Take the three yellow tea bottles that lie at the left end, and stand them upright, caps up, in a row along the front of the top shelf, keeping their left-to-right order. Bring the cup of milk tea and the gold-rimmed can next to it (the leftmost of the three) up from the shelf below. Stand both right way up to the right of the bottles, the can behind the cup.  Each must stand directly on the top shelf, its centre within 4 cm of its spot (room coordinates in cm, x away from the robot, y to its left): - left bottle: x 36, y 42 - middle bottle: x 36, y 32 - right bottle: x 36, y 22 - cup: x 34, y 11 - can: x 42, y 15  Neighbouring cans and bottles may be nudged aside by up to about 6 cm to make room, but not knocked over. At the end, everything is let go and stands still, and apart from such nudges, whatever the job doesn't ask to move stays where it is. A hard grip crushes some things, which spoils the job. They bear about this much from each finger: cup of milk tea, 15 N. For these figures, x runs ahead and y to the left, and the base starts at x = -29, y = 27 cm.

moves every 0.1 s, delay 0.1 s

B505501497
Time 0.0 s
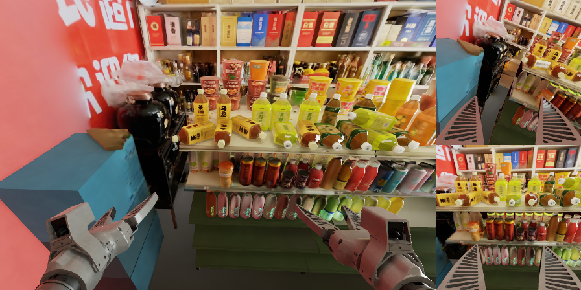C531 R572604335500537593600501500119e550562174 L441602338498534594594468514119e459563174 E500533

B509501497
B514501496
B518502496
B520502495
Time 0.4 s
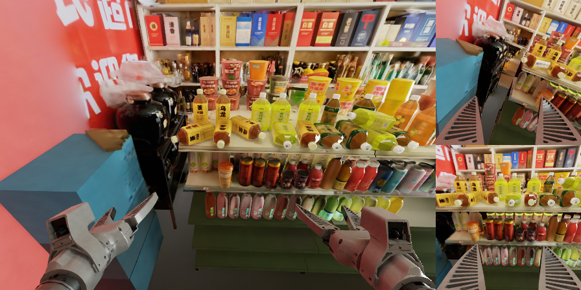C531 R572604336500537593600501500119e550562174 L441602338498534594594468514119e459563174 E500533

B521503495
B521503495
B521503495
B521503496
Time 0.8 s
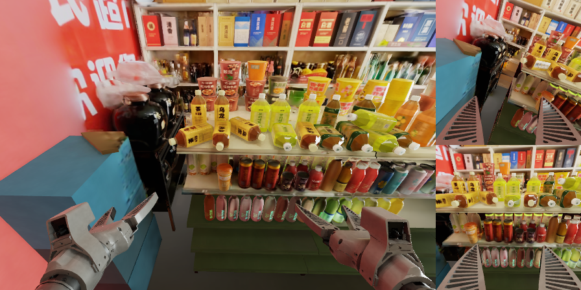C532 R573604336500537593600501499119e550562174 L442602339499534594594468513119e459563175 E500533

B521503496
B521504496
B521504495
B521504495
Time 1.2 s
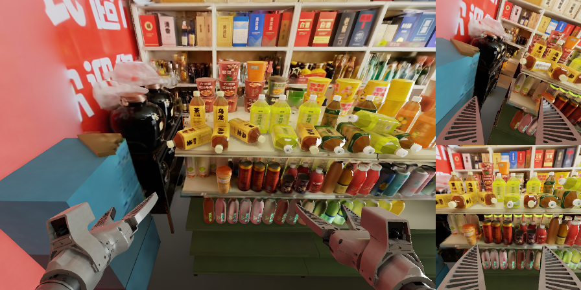C532 R571605333500537593600501499119e549562171 L441603336498534594594468513119e458564172 E500533

B521504495
B521504495
B517503497
B512503498
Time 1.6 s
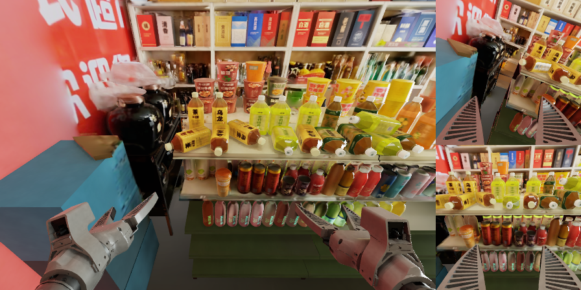C532 R571604333501537593600501499119e548562171 L441602337499534594594468513119e457563173 E500533

B507502499
hold
hold
hold
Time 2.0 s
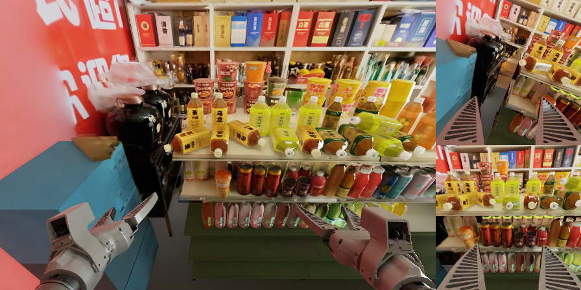C532 R573603334500537593600501499119e551561172 L443601337498534594594468513119e459563173 E500533

hold
L499500509501504501460
L498499518502508503460
L500496530504513503460e453539524
L500495537506516504481e440540532
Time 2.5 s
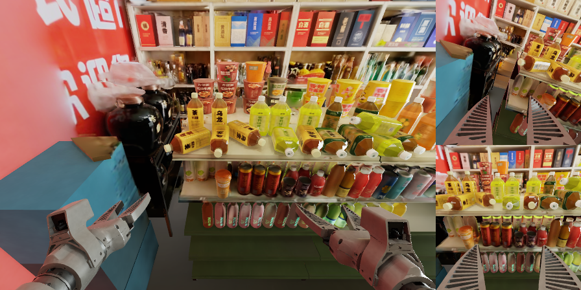C532 R573603334500537593600501499119e551561172 L441602341504533594595471506070e454569177 E500533

L501495540506517506491
L501494539506517505500
L500494539506517504500
L498495538506516504500
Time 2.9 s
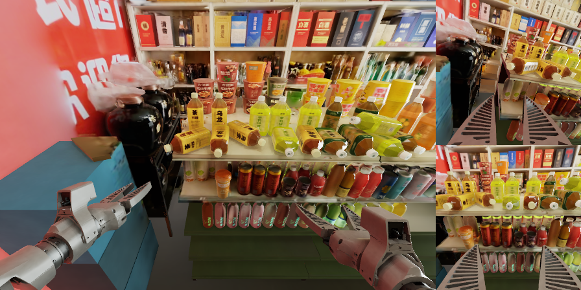C532 R573603334500537593600501499119e551561172 L441601355524527593596478481056e432582192 E500533

L497494537507516504500
L496493536507517504500
L495493536507516503500
L494493535507516503500
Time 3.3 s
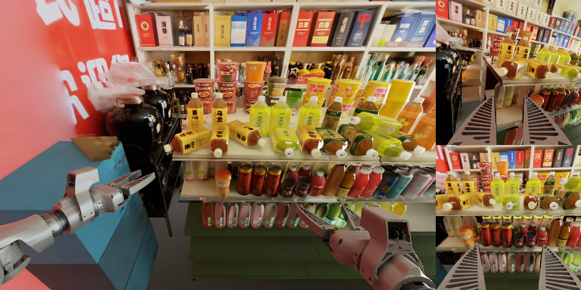C532 R573603334500537593600501499119e551561172 L440601369545521587589484457056e415586211 E500533

L494494534507516503500
L492494535507515504500
L493493523505508503500
L493492520505507502500
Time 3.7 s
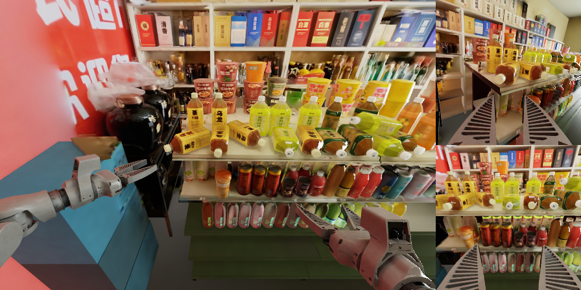C532 R573603334500537593600501499119e551561172 L439600381563516576578490438056e403585232 E500533

L497497519505511501500
L494495522505510501500
L494493516503504501500
L495494513503503501500e488485519
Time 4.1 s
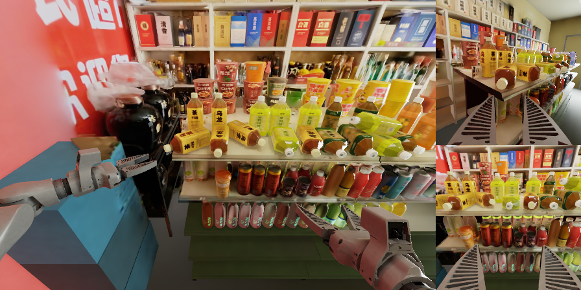C532 R573603334500537593600501499119e551561172 L439599387572513568569494428056e399582246 E500533

L498498510503505501500e486482522
L493496511503504502500
L496494510502504501500
L498495509502503500500
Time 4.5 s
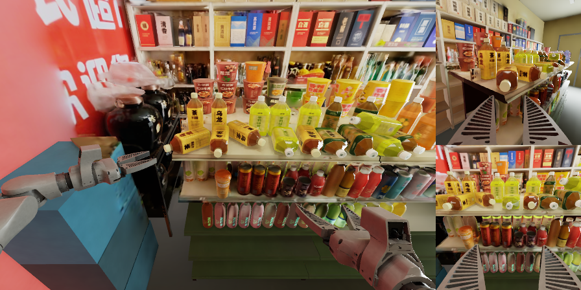C532 R573603334500537593600501499119e551561172 L438599391576512564565497424056e395577254 E500533

L497495508502503500500
L498497507502503501500e492484517
L498497508502503501500e491482518
L494496506
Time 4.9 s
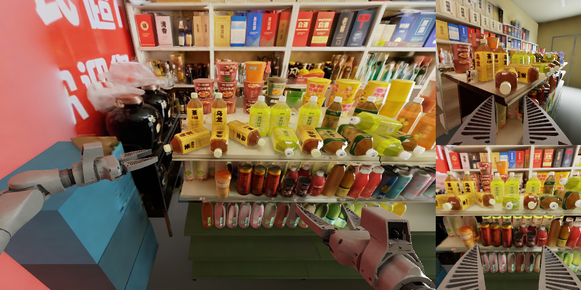C532 R573603334500537593600501499119e551561172 L439599393579511560561498421056e394574260 E500533

L496494504
L499496501
L500498500
L500498500
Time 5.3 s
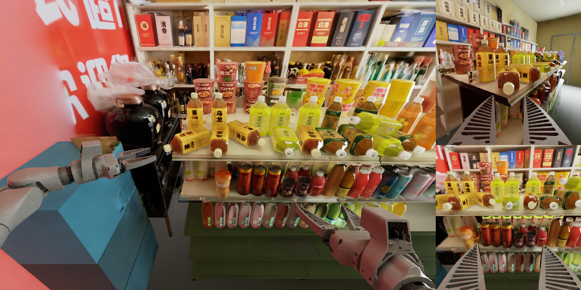C532 R573603334500537593600501499119e551561172 L437599394579511560560499420056e393572263 E500533

L500498500
hold
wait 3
L512501510
L522503517
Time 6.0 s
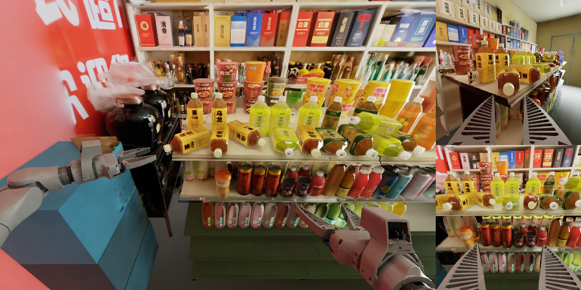C532 R573603334500537593600501499119e551561172 L438598395579510560560499420056e394572263 E500533

L522502518
L513501511e500495509
L510501509e498493509
L507500510
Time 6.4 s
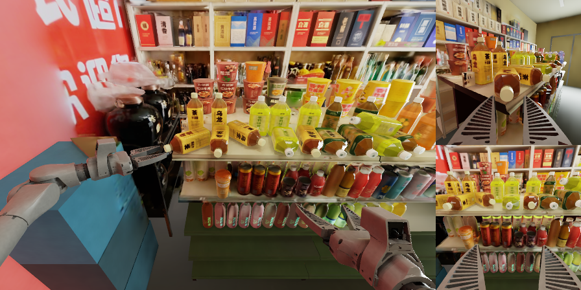C532 R573603334500537593600501499119e551561172 L446600400580510559560498420056e395573267 E500533

L509500510
L508500508
L507502507
L506503506e499495507
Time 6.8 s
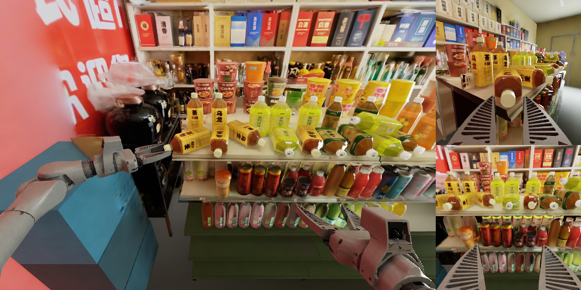C532 R573603334500537593600501499119e551561172 L450599403580510560560499420056e395572270 E500533

L504503505e498494507
L500499505
L503499505
L504500505
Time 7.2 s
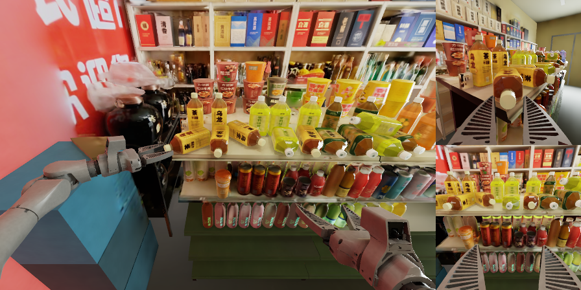C532 R573603334500537593600501499119e551561172 L452600405580510560560499420056e395571271 E500533

L503501503
L501502502
L500502501
L500502501
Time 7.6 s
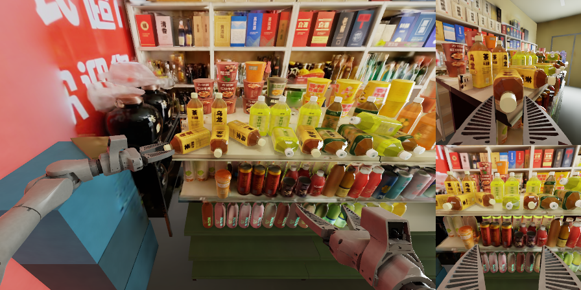C532 R573603334500537593600501499119e551561172 L453600406580510560560499420056e396571272 E500533

L500502501
L500502501
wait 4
L500501500500501500460
L500501500500501500460
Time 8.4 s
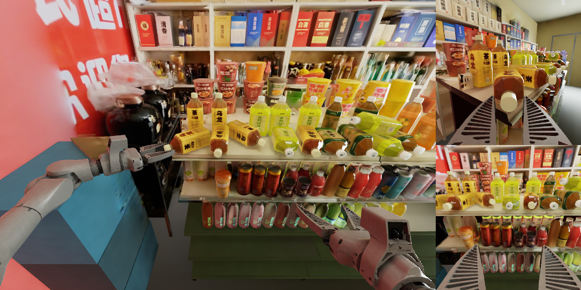C532 R573603334500537593600501499119e551561172 L453600406580510560560499420045e396571272 E500533

L500499500501500500465
L500499499501500500468
L499485499502497499468
L498472499502494497468
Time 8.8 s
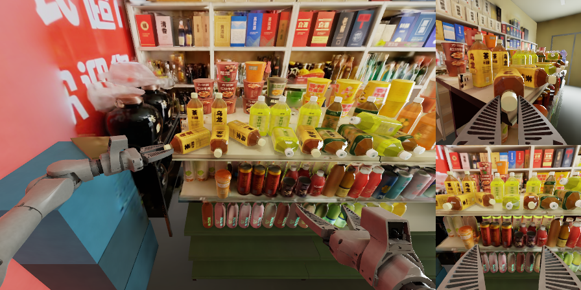C532 R573603334500537593600501499119e551561172 L453599406579510560561500420033e396571271 E500533

L499458499503492495490e489496472
L502451499504490495490e490497470
L505450501504489495490
L510454502504489495490
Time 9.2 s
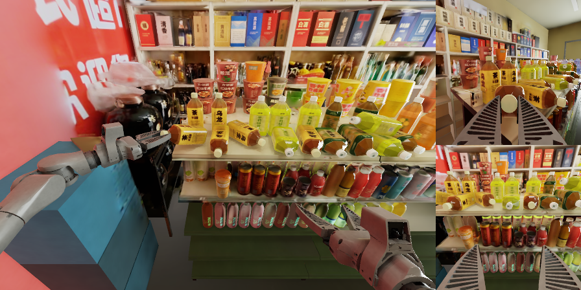C532 R573603334500537593600501499119e551561172 L451581408570502571571500430033e392571262 E500533

L516457507505489495490
L519458511506489494490
L522463515504489496490
L524468518502489498490
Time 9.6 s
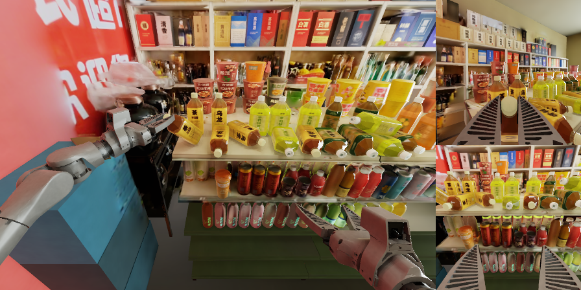C532 R573603334500537593600501499119e551561172 L457565413556494583583499444032e393574258 E500533

L521473515495493503490
L515476511488495507490
L514478510486496509490e496479537
L514478510486496509490e503479548
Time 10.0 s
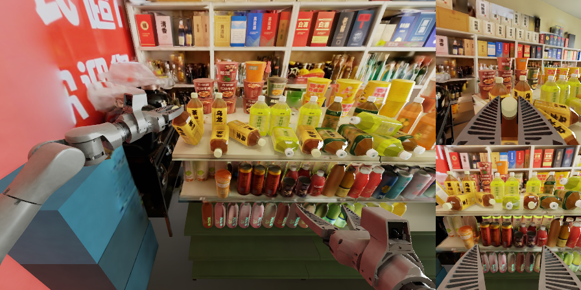C532 R573603334500537593600501499119e551561172 L464560419546508589589498454032e394572266 E500533

L514479510487497507490
L513479510490498506490
L510480510492498504490
L505481507497499502490
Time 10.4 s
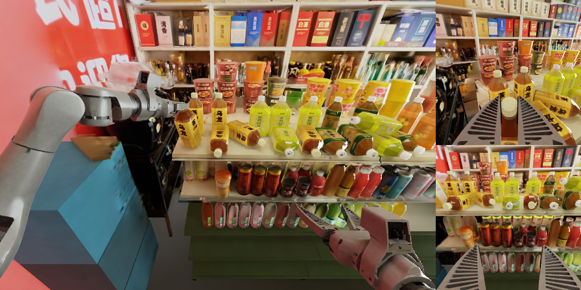C532 R573603334500537593600501499119e551561172 L468558422539532586591499459032e397564283 E500533

L506483505498499501490e499479515
L506490505496498501490e498476516
L502487507497498501490
L500484508498498501490
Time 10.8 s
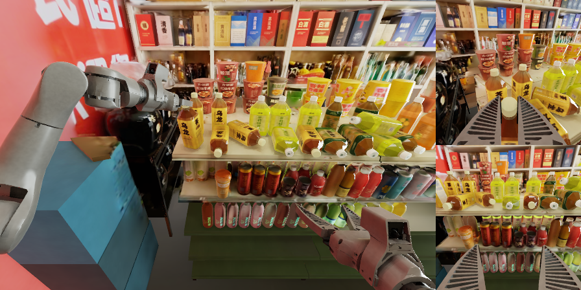C532 R573603334500537593600501499119e551561172 L471557423536539585592499461032e399557292 E500533

L506489505496499501490e502478515
L509490504496499501490e500473514
L500485507499498500490
L496484507
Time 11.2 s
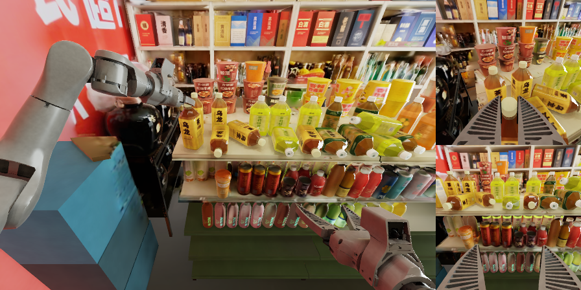C532 R573603334500537593600501499119e551561172 L473556425534546582593500462032e400550298 E500533

L501491503
L503494501
L502493501e498494500
L502493501e498494500
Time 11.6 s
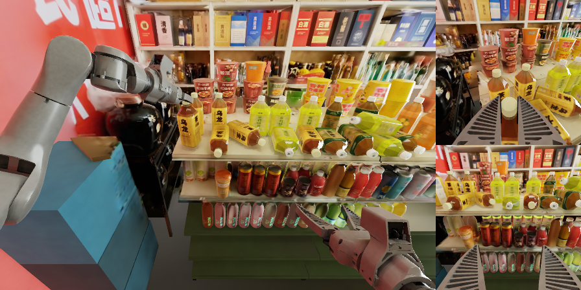C532 R573603334500537593600501499119e551561172 L472555425533546583593500463032e400549299 E500533

L500491502
L500494501
L501497500
L501498500
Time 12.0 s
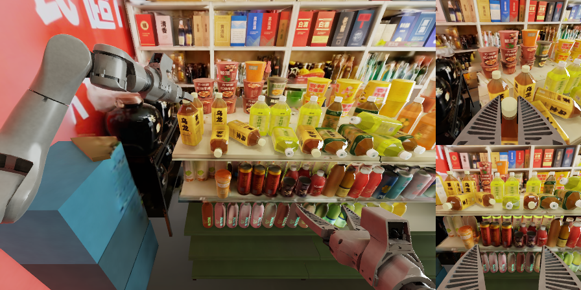C532 R573603334500537593600501499119e551561172 L472554426533545583593500463032e400548299 E500533

hold
hold
hold
hold
R498495509501498500483 L500507499497501503490
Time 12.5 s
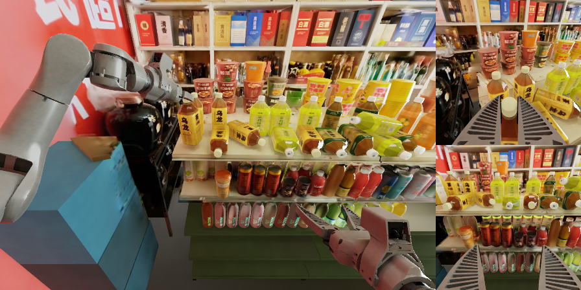C532 R573603334500537593600501499119e551562173 L473553426533545583593499463032e400547299 E500533

R496490519502496500483 L501514498494502506490
R492486527502493500494 L499513499496502504490e495481501
R491483532502492500500 L498508500e490484494
R493487524502495500500 L494501501
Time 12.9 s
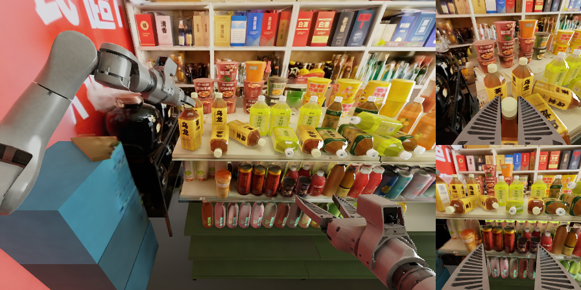C532 R572600342494535593600500506100e555572179 L474559425534551579592501460032e399543300 E500533

R493486524503495500500 L495501501
R492486528502493500500e524539541 L500503500e494488496
R494488525502494500500e523533538 L500504500e493486495
R493486526502494500500 L496501499500499501525
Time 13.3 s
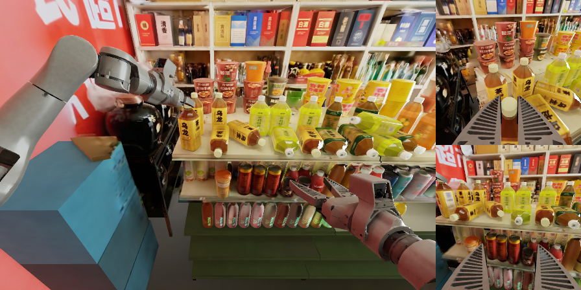C532 R570594352487532594599500514100e562588193 L473559426533550580592501461032e397540298 E500533

R492486529502493500500 L497501498499500501525
R494486525502494500500 L499502498499500501522
R494487525501494500500 L496501488e491490490
R492486530501493500500 L494499478500500501500e486489482
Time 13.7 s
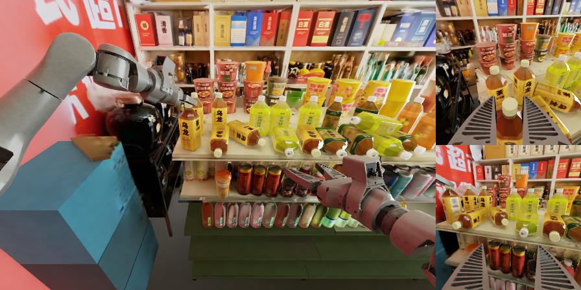C532 R567588362479529593597500522100e570597210 L473558425533550580592501461054e395538297 E500533

R494487525502494500500 L490493484
R495489523501495500500 L499510480503498500500
R494492525499494500500 L508521473505496498500
R493491528500494500500e526502544 L513532467505496497500
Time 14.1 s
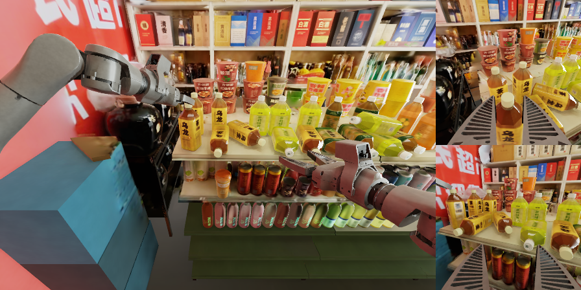C532 R564584372471528591595500531100e577602227 L472555418532544584593502464054e391537289 E500533

R493492528499494499500e526498543 L514536469505497498500
R493495528498494498500 L513537472506496499500
R492496528497494498500 L514536472506496498500
R491498528496494498500 L516536472505497497500
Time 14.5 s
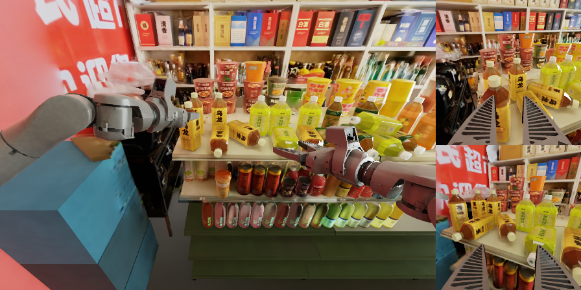C532 R561582383463530588592499539100e586602244 L478564407528533590595502469054e388547279 E500533

R491499528496495498500 L516536473505496498500
R492499528496495497500 L517535473505496498500
R496499516497497498500e519487524 L512522482502498498500
R497499516497497498500e520485524 L511522484501498498500e511530490
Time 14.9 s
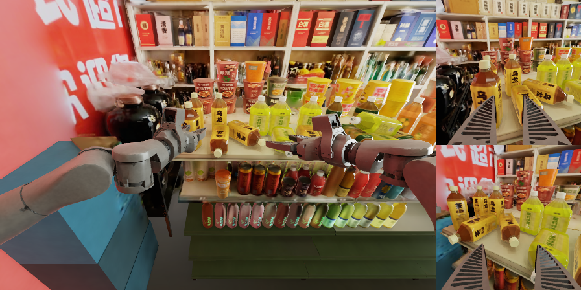C532 R557582394457536583589499546100e592598260 L484574398525524594597502474054e390559273 E500533

R495504523495496497500 L513523482504496499500e518541488
R493500529495495497500 L520534474503496498500
R497498517497497498500 L512521484501497498500
R498498517497497497500 L511519486501497499500e520531486
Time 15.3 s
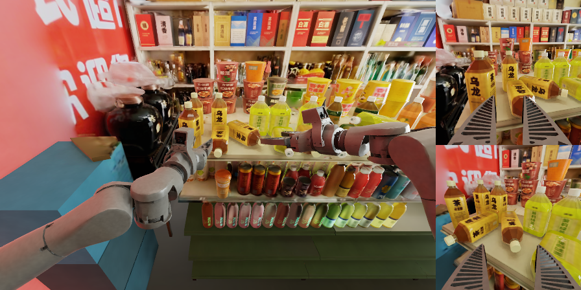C532 R554584402454542578586499551100e598591272 L489582391520518596598501479054e396572269 E500533

R492505521495495497500e515476529 L515522483503495500500e529541481
R496501525495496497500e516473530 L520535479500496499500
R502494520499498497500 L511523487500497499500
R500489518501498498500 L507517490500497499500e521524479
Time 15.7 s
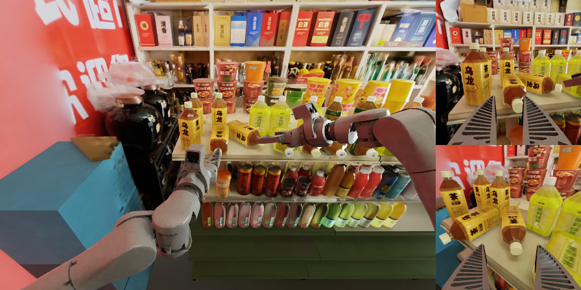C532 R551588409451550572583501556100e602584281 L495589385516513598599500484054e405584264 E500533

R495495516499497498500 L507516490501497500500e525526475
R497493517 L510523488499497500500
R499491515500499499500 L508519490
R497493511500498499500e509484510 L504512493e517514481
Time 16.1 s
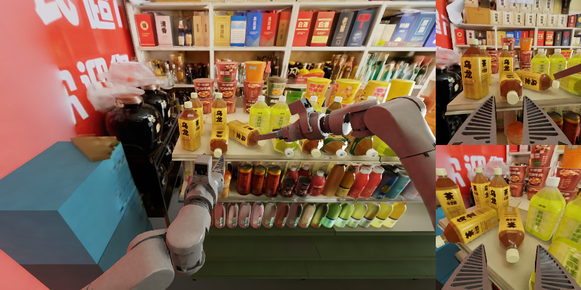C532 R550588414450553569581500559100e603579287 L498593381513511599599500487054e412592257 E500533

R499493510e510485507 L503510495500498500500e519515477
R503492510501500499500 L505516493
R500494508 L504513494
R498494507501499499500 L503508495500499501500e514508484
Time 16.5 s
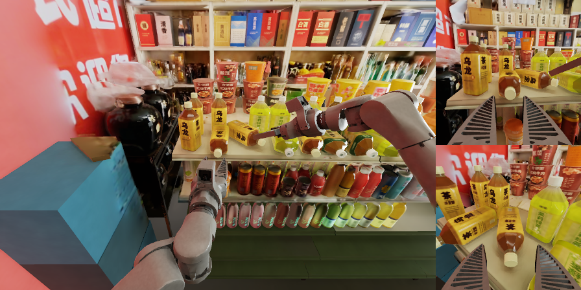C532 R549588417450554567580500560100e605575290 L500595380511510599599499489054e418596251 E500533

R497495506500498499500 L503508495e517510481
R499494507 L503513494
R501492506e506493502 L501510496
R500494503e506495500 L500506498e505503496
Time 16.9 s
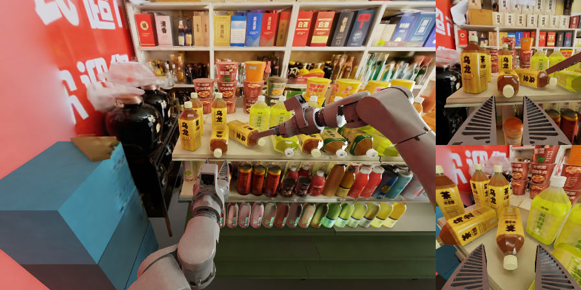C532 R548589418449556566579500561100e605573292 L501597379510510599599499490054e421598247 E500533

R502494504 L500505498e505502496
R500495503 L499506498
R499495503 L499506499
R499496502 L499505499
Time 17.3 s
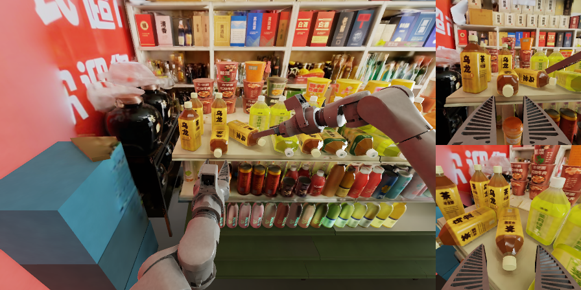C532 R549588418449555566579500561100e607572292 L501597378510510599599499490054e422599246 E500533

R499498501 L500504499
L500502499
hold
hold
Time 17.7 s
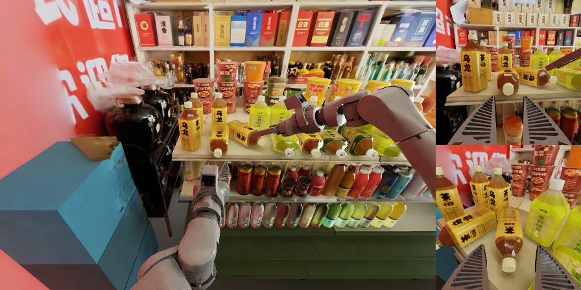C532 R549587419449555566579499561100e607572292 L501598378510510599599500490054e422599246 E500533

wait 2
L501502515500499500500
L502503528
L502500531500499499500
L502498519e515505506
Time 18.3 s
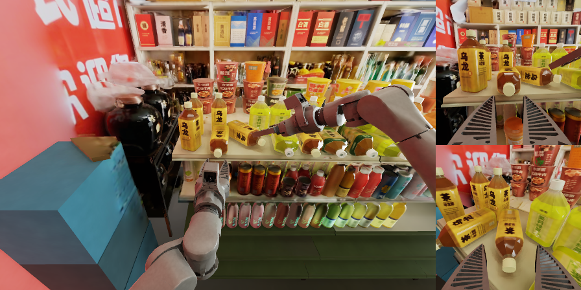C532 R548587419449555566579499561100e607572292 L501600385509511599600500491054e425600249 E500533

L502499516e514505503
L502502515
L501501515501499500500
L501498514
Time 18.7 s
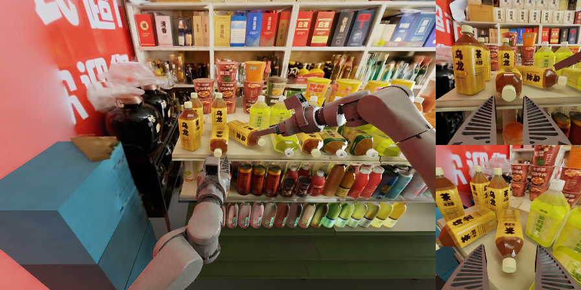C532 R548587419449555566579499561100e607572292 L502601391508511599600500492054e429601252 E500533

L502496511
L502495509
L501496508
L501497508
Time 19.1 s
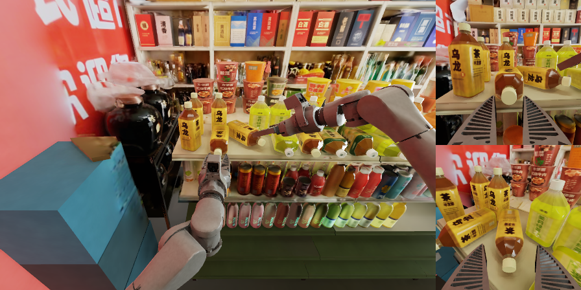C532 R548587419449555566579499561100e607572292 L502601395507511599600500492054e431601255 E500533

L501497508
L501497508
L501497506
L501497503
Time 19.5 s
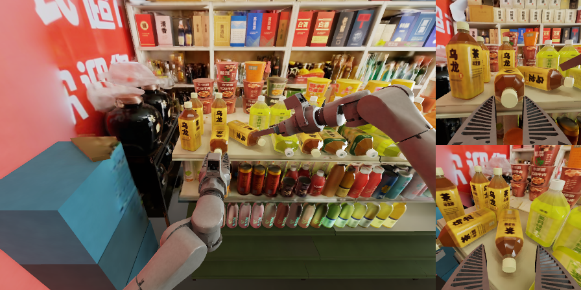C532 R548587419449555566579499561100e607572292 L502601397507510599600501493054e431601256 E500533

L501497501
L501497501
L501497501
L501498501
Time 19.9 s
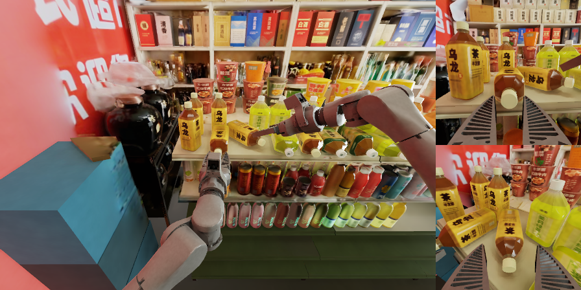C532 R548587419449555566579499561100e607572292 L502601397507510599600500493054e431601257 E500533

hold
hold
hold
hold
L500500500500500500460
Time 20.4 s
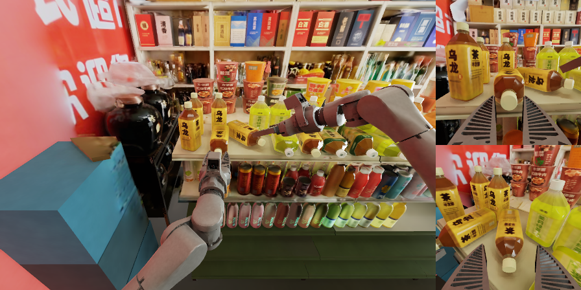C532 R548587419449555566579499561100e607572292 L502600398508510599600500492054e431601257 E500533

L500500500500500500460
L500500500500500500464
L500500500500500500468
L500485500503499499468
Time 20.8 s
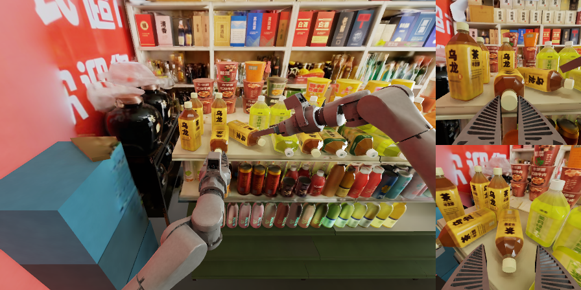C532 R548587419449555566579499561100e607572292 L502600398508510599600500492033e432601257 E500533

L500471499506499499468
L499451501511499499490
L497438504514498499490
L496436508516497499490e507500510
